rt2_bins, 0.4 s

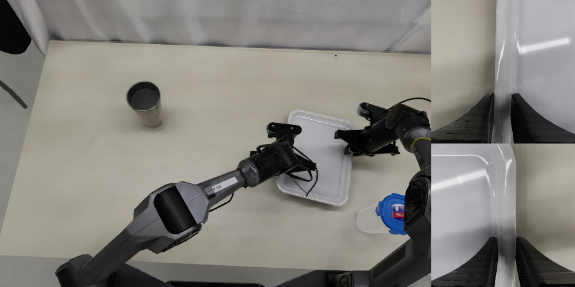R 355 -354 51, 1 15 -99, -23 -96 -15, 15. L 317 -159 53, 24 -20 -95, -22 -97 15, 15. Camera 52 18 912, 34 1 -94, 3 -100 0

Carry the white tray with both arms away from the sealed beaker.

0 104 162 128 127 129 132 255 101 161 129 128 128 132 255
